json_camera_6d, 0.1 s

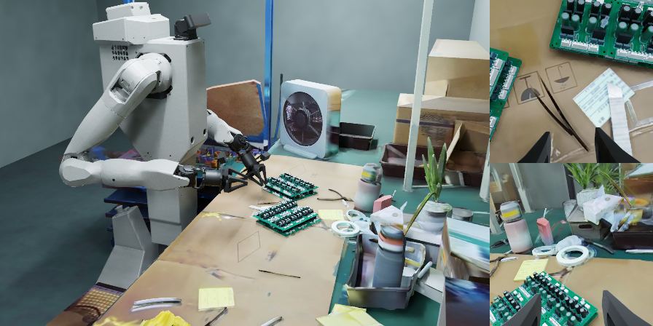R -2 65 1773, 100 7 4, 0 49 -87, 43. L 79 86 2092, 53 84 -11, -58 27 -77, 31. Camera 898, 0 -94 -34
{"right": {"position": [-0.002, 0.065, 1.773], "rotation": [0.081, -0.868, -0.491, 0.005, 0.493, -0.870], "gripper": 0.043}, "left": {"position": [0.079, 0.086, 2.092], "rotation": [0.614, -0.470, -0.635, -0.582, 0.273, -0.766], "gripper": 0.031}}

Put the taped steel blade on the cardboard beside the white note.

{"right": {"position": [-0.002, 0.065, 1.773], "rotation": [0.080, -0.867, -0.491, 0.005, 0.493, -0.870], "gripper": 0.044}, "left": {"position": [0.082, 0.082, 2.088], "rotation": [0.601, -0.488, -0.632, -0.582, 0.275, -0.765], "gripper": 0.032}}
